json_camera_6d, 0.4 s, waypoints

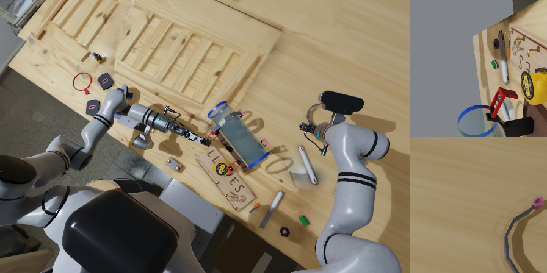R 361 -28 721, 18 -13 98, 96 25 -14, 4. L 4 19 688, 91 40 -4, 4 1 100, 64. Camera 763, -10 -20 -97
{"right": {"position": [0.361, -0.028, 0.721], "rotation": [0.230, -0.959, -0.165, 0.957, 0.254, -0.140], "gripper": 0.004}, "left": {"position": [0.004, 0.019, 0.688], "rotation": [-0.402, 0.916, 0.011, 0.040, 0.005, 0.999], "gripper": 0.064}}

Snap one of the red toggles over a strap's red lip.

{"right": {"position": [0.363, -0.030, 0.712], "rotation": [0.231, -0.958, -0.169, 0.956, 0.256, -0.143], "gripper": 0.000}, "left": {"position": [-0.006, 0.010, 0.668], "rotation": [-0.402, 0.874, -0.272, -0.064, 0.270, 0.961], "gripper": 0.064}}
